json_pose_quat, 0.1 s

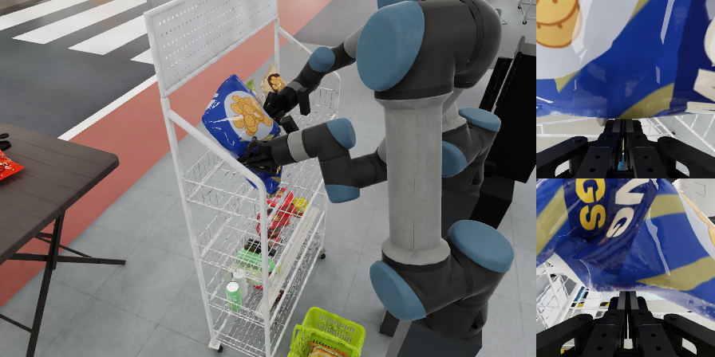R 613 -130 1024, 25 96 -12, 15 8 99, 1. L 564 119 1037, 88 13 -46, -43 -23 -87, 1. Camera 186 848 1649, 30 -72 -63, -92 -38 0
{"right": {"position": [0.613, -0.130, 1.024], "rotation": [0.044, 0.140, 0.735, 0.662], "gripper": 0.001}, "left": {"position": [0.564, 0.119, 1.037], "rotation": [0.363, -0.690, 0.506, -0.369], "gripper": 0.001}}

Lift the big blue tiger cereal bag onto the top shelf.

{"right": {"position": [0.612, -0.127, 1.007], "rotation": [0.039, 0.140, 0.738, 0.659], "gripper": 0.000}, "left": {"position": [0.566, 0.116, 1.020], "rotation": [0.359, -0.690, 0.510, -0.368], "gripper": 0.000}}
